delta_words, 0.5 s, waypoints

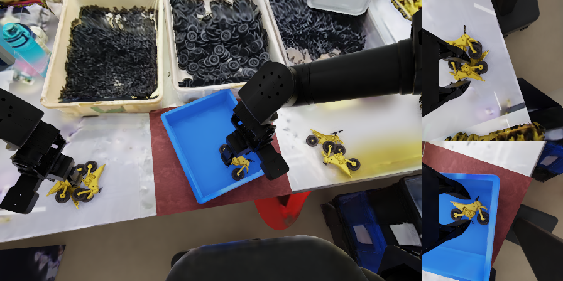R 76 682 217, -7 100 -2, -85 -7 -52, 56. L -423 676 143, -28 96 -9, -94 -25 23, 51. Camera 701, 0 93 36, 100 0 0

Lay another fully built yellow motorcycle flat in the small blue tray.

R right 1 up 17 away 1 tipaway 1 tipright 1 close 1 L right 3 up 15 away 1 tipright 1 close 15
